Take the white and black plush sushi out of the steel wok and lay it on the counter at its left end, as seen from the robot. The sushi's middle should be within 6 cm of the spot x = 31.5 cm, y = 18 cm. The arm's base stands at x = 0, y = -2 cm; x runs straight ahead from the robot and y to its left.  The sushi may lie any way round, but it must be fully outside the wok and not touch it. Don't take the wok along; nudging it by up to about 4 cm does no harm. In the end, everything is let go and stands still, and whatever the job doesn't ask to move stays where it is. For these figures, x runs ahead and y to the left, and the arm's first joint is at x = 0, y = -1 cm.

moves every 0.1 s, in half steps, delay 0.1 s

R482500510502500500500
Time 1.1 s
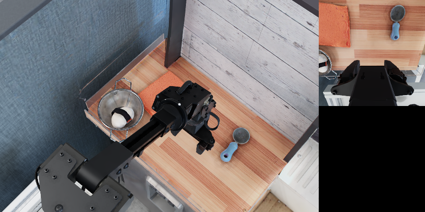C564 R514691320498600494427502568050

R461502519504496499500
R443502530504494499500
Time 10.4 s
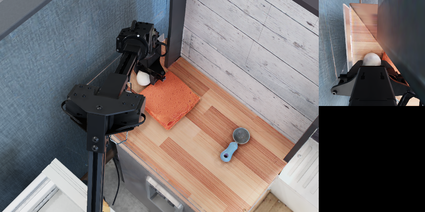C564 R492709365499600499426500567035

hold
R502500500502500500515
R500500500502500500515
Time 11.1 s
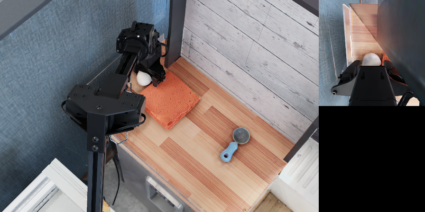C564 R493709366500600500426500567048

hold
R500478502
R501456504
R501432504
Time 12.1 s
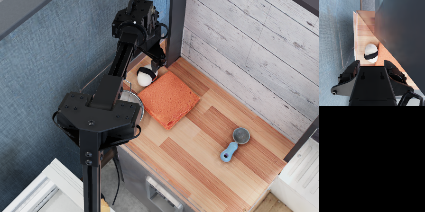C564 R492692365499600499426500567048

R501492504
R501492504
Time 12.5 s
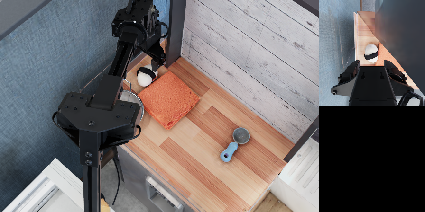C564 R493691365499600499426500567048

hold
hold
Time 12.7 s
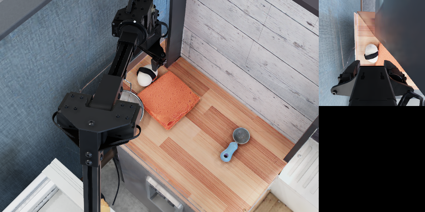C564 R493691365500600499426500567048

hold
hold
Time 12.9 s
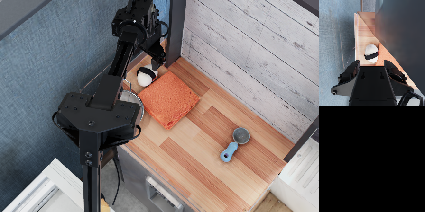C564 R493691365500600499426500567048

hold
hold
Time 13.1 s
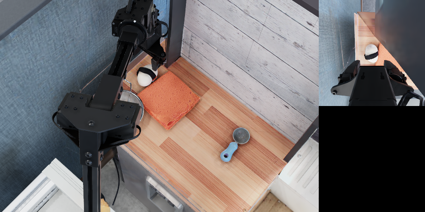C564 R493691365500600499426500567048

hold
hold
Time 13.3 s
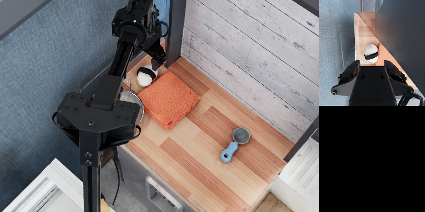C564 R493691365500600499426500567048

hold
hold
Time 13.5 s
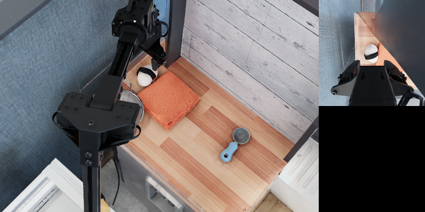C564 R493691365500600499426500567048

hold
hold
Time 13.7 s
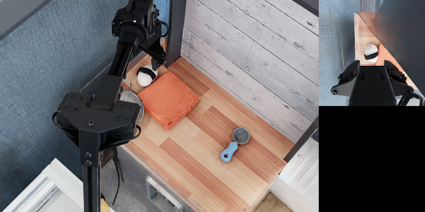C564 R493691365500600499426500567048

done
